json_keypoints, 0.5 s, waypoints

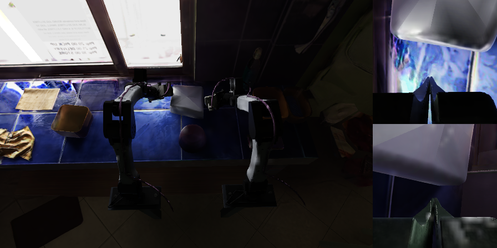R 489 -108 65, 39 78 -50, 70 11 71, 0. L 506 152 70, 38 -62 -68, -89 -6 -45, 0. Camera -175 18 983, 48 0 -88, -2 -100 -1
{"right": {"points": [442.3, -200.9, 124.9, 481.6, -108.6, 58.3, 495.5, -106.4, 72.5]}, "left": {"points": [459.6, 226.8, 152.2, 496.8, 151.5, 66.0, 514.6, 152.7, 74.9]}}

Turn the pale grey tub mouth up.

{"right": {"points": [442.5, -200.8, 125.3, 481.3, -108.4, 58.5, 495.3, -106.2, 72.6]}, "left": {"points": [470.8, 248.8, 128.8, 493.6, 149.7, 64.4, 510.1, 148.3, 75.6]}}
